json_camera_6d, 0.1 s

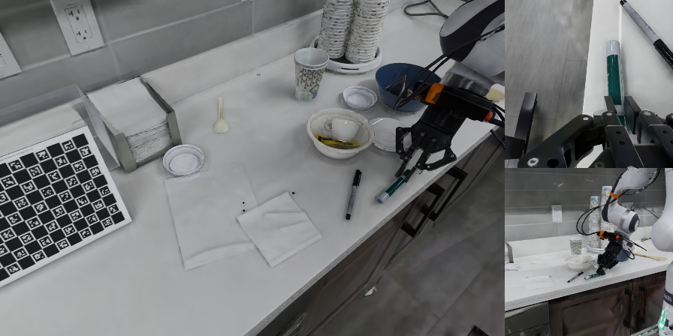R 329 14 747, -47 85 22, -70 -52 50, 17. Camera 579, 1 -68 -74
{"arm": {"position": [0.329, 0.014, 0.747], "rotation": [-0.539, -0.078, -0.839, -0.698, -0.516, 0.497], "gripper": 0.017}}

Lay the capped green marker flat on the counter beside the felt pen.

{"arm": {"position": [0.324, 0.005, 0.756], "rotation": [-0.521, -0.064, -0.851, -0.706, -0.527, 0.472], "gripper": 0.034}}
